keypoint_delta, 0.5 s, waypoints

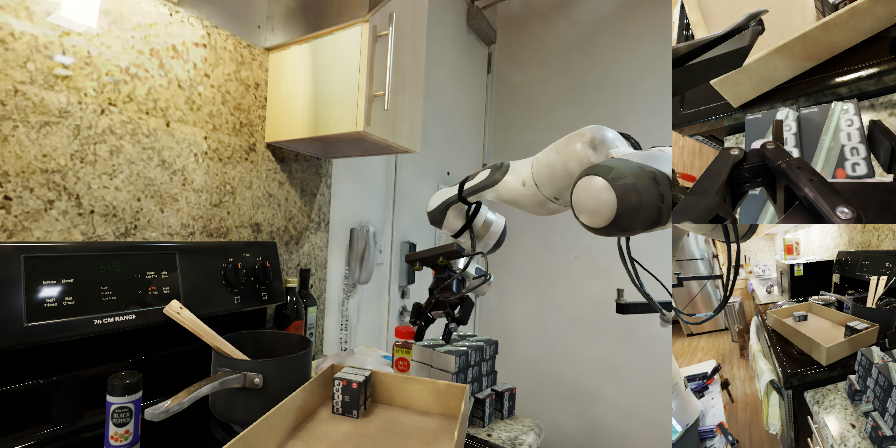R 206 224 827, -36 68 -64, -67 29 69, 64. Camera 325, 0 0 100, 100 -5 0

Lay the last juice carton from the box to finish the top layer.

R492444512499514511504506507
